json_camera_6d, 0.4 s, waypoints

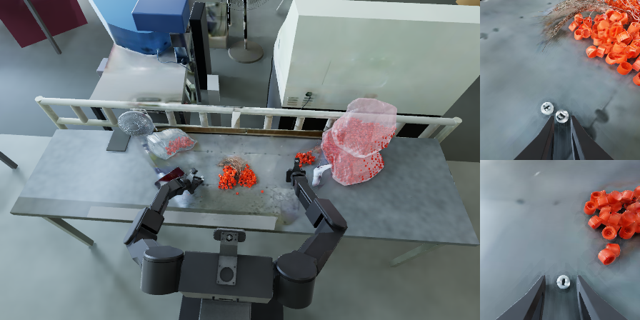R 294 62 1522, -3 -29 96, 100 -1 3, 31. L -216 112 1483, 62 -14 77, 66 63 -41, 16. Camera 1316, 1 -55 -84
{"right": {"position": [0.294, 0.062, 1.522], "rotation": [0.002, -0.957, -0.291, 1.000, -0.006, 0.028], "gripper": 0.031}, "left": {"position": [-0.216, 0.112, 1.483], "rotation": [0.428, -0.762, -0.486, 0.658, 0.632, -0.410], "gripper": 0.016}}

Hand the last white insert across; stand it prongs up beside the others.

{"right": {"position": [0.296, 0.062, 1.522], "rotation": [0.005, -0.958, -0.288, 1.000, 0.000, 0.020], "gripper": 0.000}, "left": {"position": [-0.217, 0.112, 1.483], "rotation": [0.430, -0.761, -0.486, 0.658, 0.632, -0.409], "gripper": 0.017}}
